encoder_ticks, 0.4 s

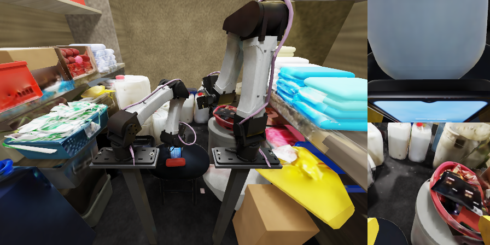R joints 20 100 22 50 28 -4, 373 -146 817, 89 -17 -42, -6 -96 27, 94. L joints -30 169 55 66 -26 -26, 366 67 523, 74 7 -67, 9 -100 -1, 81. Camera -320 2 1114, 85 1 -53, 1 -100 0
2279,3188,2298,2619,2364,2008,94,1701,3976,2677,2799,1753,1757,81

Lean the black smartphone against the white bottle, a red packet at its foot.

2279,3188,2298,2619,2364,2008,94,1705,3986,2686,2803,1751,1760,40
